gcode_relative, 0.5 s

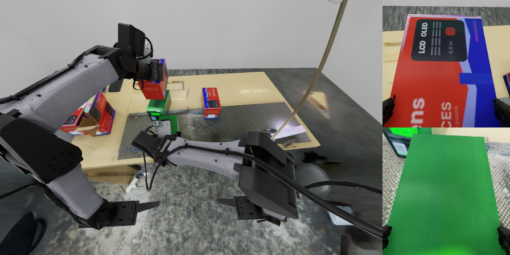R 308 86 79, 75 4 -67, 9 -100 4, 87. L 543 148 257, 77 -7 -63, -6 -100 3, 86. Camera 47 -14 566, 53 -3 -85, -4 -100 1

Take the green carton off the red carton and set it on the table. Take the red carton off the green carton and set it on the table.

T1 G91 G1 X-3.4 Y3.8 Z28.3 A2.0 B-0.5 C1.2 S84.9
T2 G91 G1 X0.0 Y0.0 Z0.0 A0.0 B0.0 C0.0 S70.4
